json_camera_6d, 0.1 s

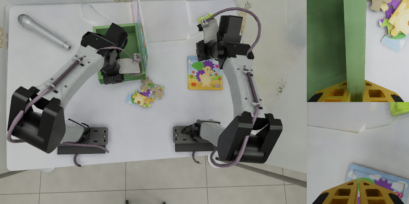R 183 -208 788, -19 -32 93, 96 -26 11, 0. L -134 -96 788, 8 22 97, 17 96 -23, 7. Camera 859, 7 -16 -98
{"right": {"position": [0.183, -0.208, 0.788], "rotation": [-0.209, -0.909, -0.360, 0.959, -0.263, 0.107], "gripper": 0.000}, "left": {"position": [-0.134, -0.096, 0.788], "rotation": [0.982, -0.182, -0.042, 0.168, 0.959, -0.227], "gripper": 0.007}}

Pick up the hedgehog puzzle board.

{"right": {"position": [0.183, -0.208, 0.788], "rotation": [-0.210, -0.909, -0.359, 0.958, -0.264, 0.108], "gripper": 0.000}, "left": {"position": [-0.136, -0.079, 0.767], "rotation": [0.975, 0.159, -0.156, -0.186, 0.966, -0.180], "gripper": 0.000}}
